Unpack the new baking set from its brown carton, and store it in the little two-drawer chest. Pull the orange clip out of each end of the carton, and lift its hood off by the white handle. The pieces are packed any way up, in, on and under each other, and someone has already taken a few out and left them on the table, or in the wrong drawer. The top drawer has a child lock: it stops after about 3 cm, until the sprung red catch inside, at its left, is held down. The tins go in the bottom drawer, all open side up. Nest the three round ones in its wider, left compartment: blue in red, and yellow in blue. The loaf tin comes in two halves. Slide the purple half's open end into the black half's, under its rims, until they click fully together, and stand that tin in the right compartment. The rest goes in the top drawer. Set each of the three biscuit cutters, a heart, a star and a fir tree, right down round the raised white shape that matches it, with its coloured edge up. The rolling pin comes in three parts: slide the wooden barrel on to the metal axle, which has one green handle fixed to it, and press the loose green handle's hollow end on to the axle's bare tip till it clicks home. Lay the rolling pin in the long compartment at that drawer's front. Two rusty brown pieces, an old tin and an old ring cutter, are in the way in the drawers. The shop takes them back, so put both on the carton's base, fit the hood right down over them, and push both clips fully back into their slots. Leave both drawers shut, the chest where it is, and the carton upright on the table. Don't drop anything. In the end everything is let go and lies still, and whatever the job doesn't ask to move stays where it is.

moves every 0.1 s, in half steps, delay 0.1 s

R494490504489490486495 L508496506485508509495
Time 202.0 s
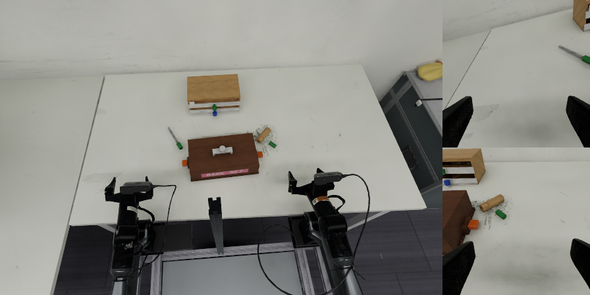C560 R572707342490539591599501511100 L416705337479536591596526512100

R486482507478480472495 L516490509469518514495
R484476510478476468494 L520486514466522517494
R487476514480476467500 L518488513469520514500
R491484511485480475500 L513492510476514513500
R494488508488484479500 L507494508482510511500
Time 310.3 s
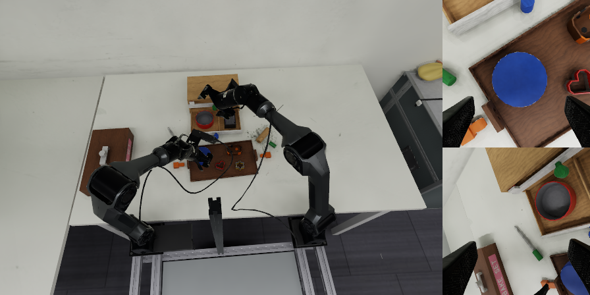C560 R486688406439570537563571468095 L474723368518592535590500456096

R512442484477504540505 L504494506
R513440482477504540505 L503496503
R513438482476504542500
R514436484474504543500
R514434484474504543500
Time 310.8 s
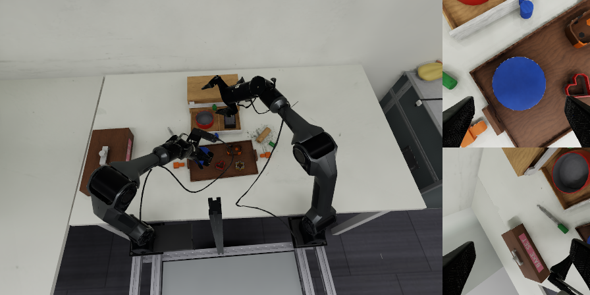C560 R488677404423557529540578452099 L475722369518591536590500456096

R515434483475504544500
R513434482475504544500
R513434482475504544500
R512434484476504542500
R515436483476504542500
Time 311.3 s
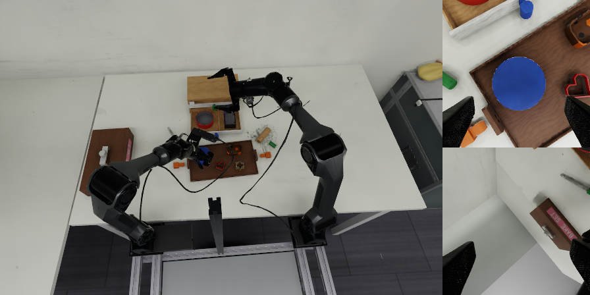C560 R491666402411539525516576437099 L475722369518591536590500456096

R516430483475504546500
R517424482470504550500
R513442486479504536500
R509464491488502521500
R505482494496500509500
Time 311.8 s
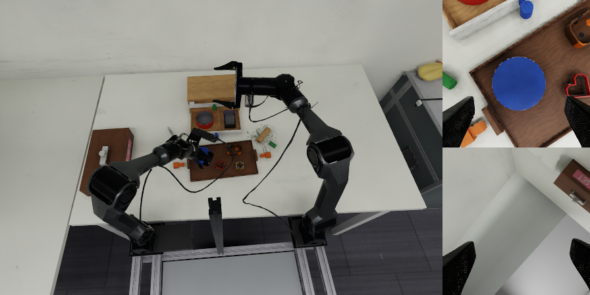C560 R493655400405518523494566425099 L475722369518591536590500456096

R504492495
R504492495
R503492497
R503492497
R503494499
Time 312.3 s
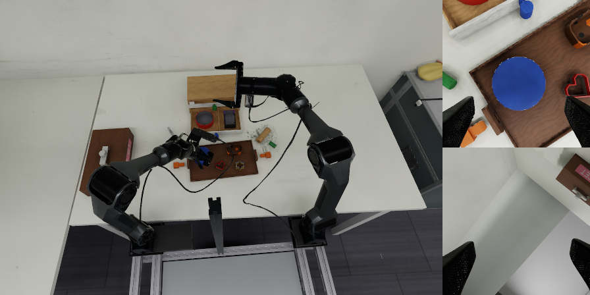C560 R493654400404516523493565424099 L475722369518591536590500456096

R501498498
hold
hold
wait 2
L505520509
L508536517502500501500
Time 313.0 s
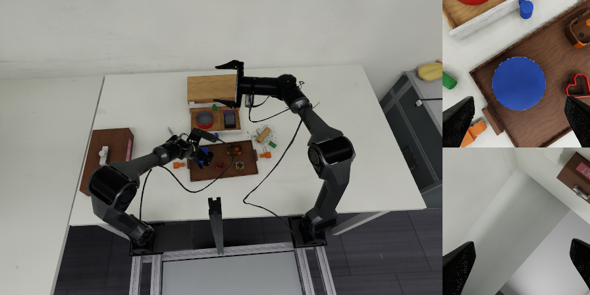C560 R494653399404516523492565424099 L475723369518592536590500456096

L509538519
L507534519
L506530516
L505526513
L504518511
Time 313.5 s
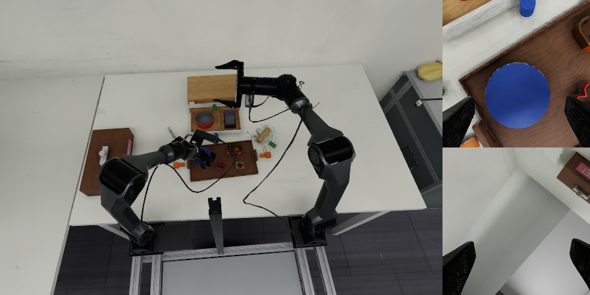C560 R494653399404516523492565424099 L477730371518592536590499456096

L503514508
L504512511
L504514511
L504516511
L502514510
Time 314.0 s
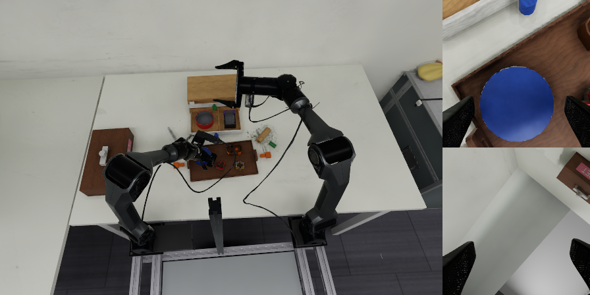C560 R494653399404516523492565424099 L478734373518592536590499456096

L501508507
L501502507
L500498504
L500498504
hold
hold
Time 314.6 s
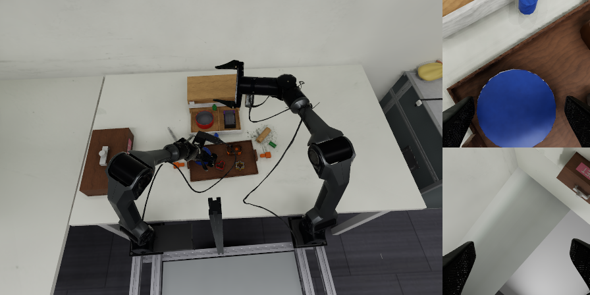C560 R494653399404516523492565424099 L478735373518592536590499456096

hold
hold
hold
hold
L498500499502500501492
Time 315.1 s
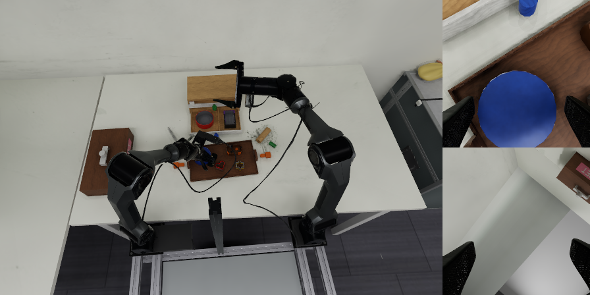C560 R494653399404516523492565424099 L478735374518591537590500456096

L498500499500500500492
L498502499500500500485
L499502497500502500485
L499502497500500500485
L500502496500500500485
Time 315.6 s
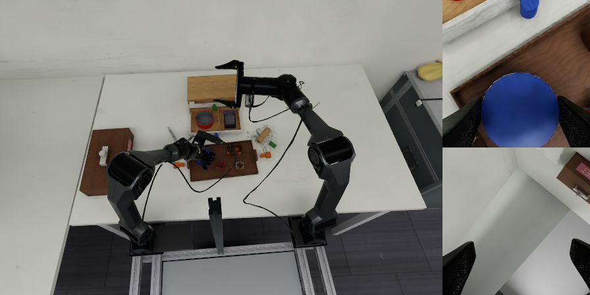C560 R494653399404516523492565424099 L478734374518591537590500456077

L500502496500500500485
L500502496500500500492
L497502497500500500492
L497502497498500499492
hold
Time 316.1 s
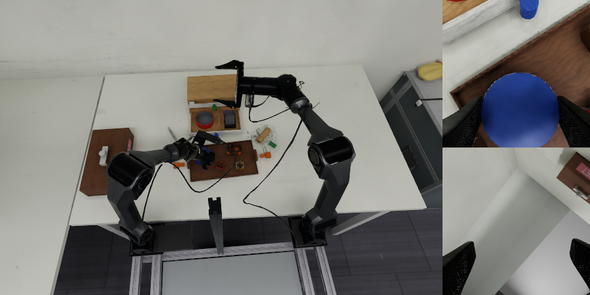C560 R494653399404516523492565424099 L478734374519591538590500456076

hold
hold
hold
hold
L499482497
